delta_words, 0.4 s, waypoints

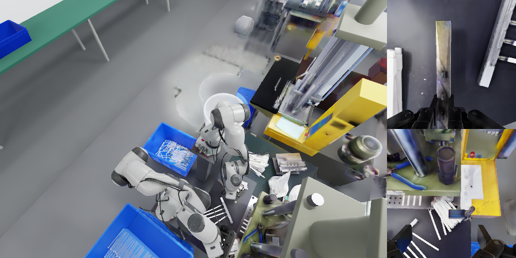R 154 1095 -49, 41 88 -25, -50 -1 -87, 88. L 258 1438 284, 1 100 2, -83 2 -56, 16. Camera 1555, 0 87 50, 100 0 0

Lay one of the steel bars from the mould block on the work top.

R open 1 L right 2 down 24 near 14 tipnear 1 close 16
